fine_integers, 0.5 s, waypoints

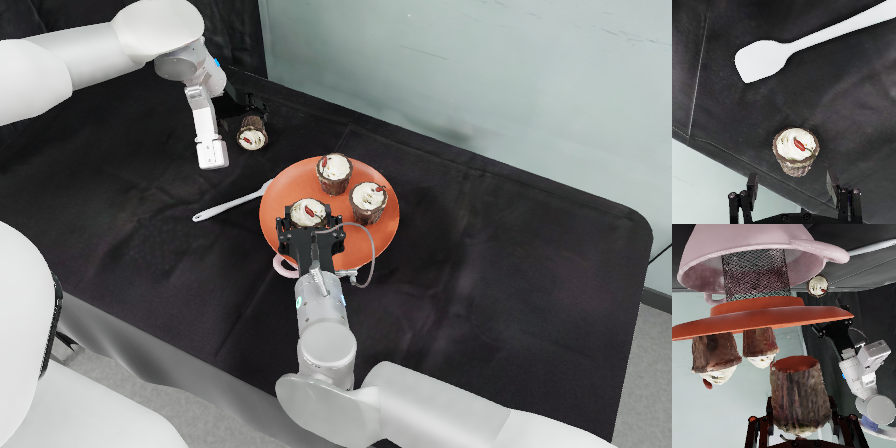R 435 9 211, 78 56 -29, -56 83 10, 50. L 629 264 96, 35 -7 -93, -51 82 -26, 71. Camera 73 -227 871, 47 25 -84, 47 -88 0
43460,917,21142,-4824,18344,5045,4961,62872,26436,9633,-8190,26853,-2474,7078

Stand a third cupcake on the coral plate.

45063,-1471,18767,-4716,16734,4385,3670,62710,26724,9333,-8222,26869,-2375,7140
